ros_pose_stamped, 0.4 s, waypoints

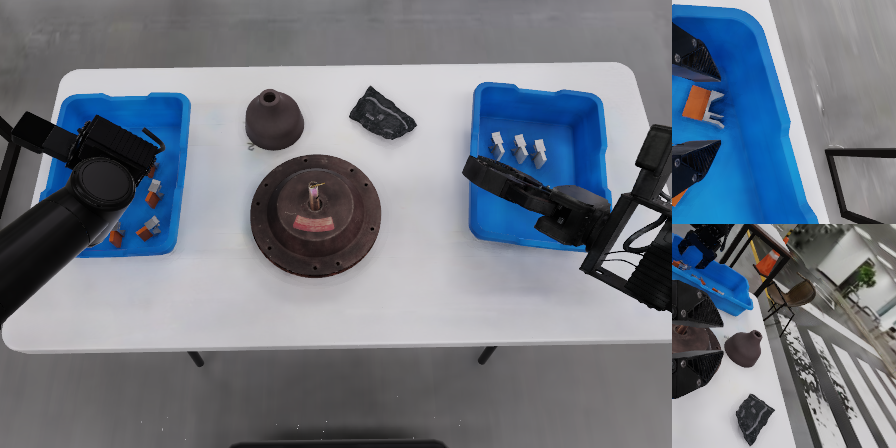R 466 -189 273, 67 65 -36, 35 -70 -63, 21. L 502 440 55, -2 57 -82, 96 -21 -17, 52. Camera 147 5 864, 38 -1 -93, -1 -100 0
right_pose: {position: {x: 0.4658, y: -0.1887, z: 0.2729}, orientation: {x: -0.824, y: -0.015, z: -0.411, w: 0.390}}
right_gripper: {position: 0.0211}
left_pose: {position: {x: 0.5016, y: 0.4397, z: 0.0555}, orientation: {x: -0.757, y: -0.581, z: -0.172, w: 0.245}}
left_gripper: {position: 0.0525}

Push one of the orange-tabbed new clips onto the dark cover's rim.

right_pose: {position: {x: 0.4657, y: -0.1887, z: 0.2729}, orientation: {x: -0.824, y: -0.015, z: -0.412, w: 0.390}}
right_gripper: {position: 0.0204}
left_pose: {position: {x: 0.5004, y: 0.4604, z: 0.0252}, orientation: {x: -0.757, y: -0.577, z: -0.179, w: 0.249}}
left_gripper: {position: 0.0528}
